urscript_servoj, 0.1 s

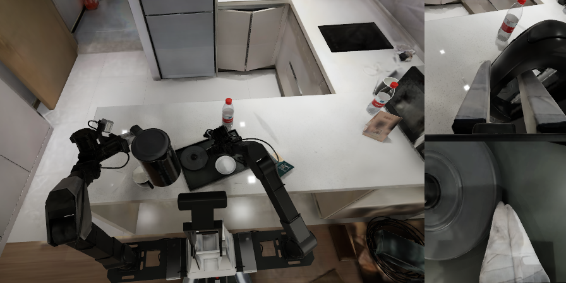R joints 29 148 -100 6 17 1, 474 -16 18, 33 54 -78, 59 -76 -27, 0. L joints 8 94 -58 -14 -51 -2, 401 261 318, 68 -69 -27, -60 -72 35, 29. Camera -107 -22 1022, 54 -1 -84, -6 -100 -2
servoj([0.5043, 2.5766, -1.7506, 0.0966, 0.2927, 0.0194]) # right
rq_move(255) # right
servoj([0.1480, 1.6483, -1.0082, -0.2530, -0.8843, -0.0416]) # left
rq_move(182) # left

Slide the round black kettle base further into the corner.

servoj([0.5013, 2.5665, -1.7365, 0.0773, 0.2946, 0.0204]) # right
servoj([0.1410, 1.6448, -0.9991, -0.2632, -0.8772, -0.0455]) # left
rq_move(255) # left
